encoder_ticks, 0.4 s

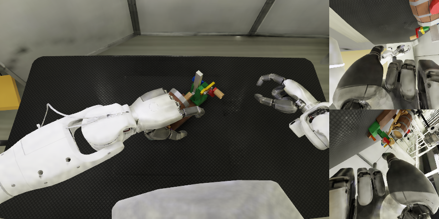R joints 71 -64 -3 80 -53 -12 16, 547 -248 146, 28 83 -49, -95 32 -2, 33, tips -42 -76 199, -38 -114 199, -18 -77 99, 1 -78 93, 19 -85 82. L joints 73 -55 6 114 -114 -4 5, 396 -8 235, 14 -57 -81, 65 -56 50, 47, tips -52 71 199, -50 126 200, -21 74 101, -1 77 95, 18 83 84. Camera 176 52 786, 42 0 -91, 1 -100 0
2857,1321,2011,2954,1449,1909,2230,33,-42,-76,199,-38,-114,199,-18,-77,99,1,-78,93,19,-85,82,2881,1418,2121,3340,750,1999,2102,47,-52,71,199,-50,126,200,-21,74,101,-1,77,95,18,83,84

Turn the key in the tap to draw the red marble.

2857,1321,2011,2954,1449,1909,2230,35,-42,-77,199,-38,-114,199,-18,-77,99,1,-78,93,19,-85,82,2635,1436,2360,3381,756,2112,1974,50,-52,71,199,-50,126,200,-21,74,101,-1,77,95,18,83,84
